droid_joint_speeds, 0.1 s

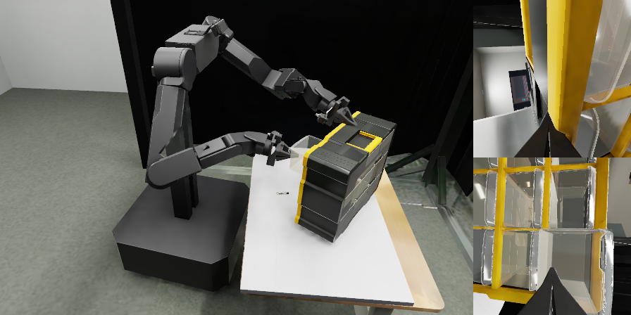R joints -3 36 23 -119 49 20 36, 551 -233 238, 99 1 -14, 14 -2 99, 0. L joints 56 -4 -53 76 -31 -36 -35, 733 -85 309, 86 -38 -34, -31 13 -94, 0. Torso joints 116. Base. Camera 611 -1217 888, -22 80 -56, 96 27 0

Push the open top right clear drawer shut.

[-0.17, 0.00, -0.01, 0.21, -0.02, 0.00, -0.07, 1.00, 0.00, 0.00, 0.00, 0.00, 0.00, 0.00, 0.00, 1.00, 0.000, 0.000, 0.000, 0.00]
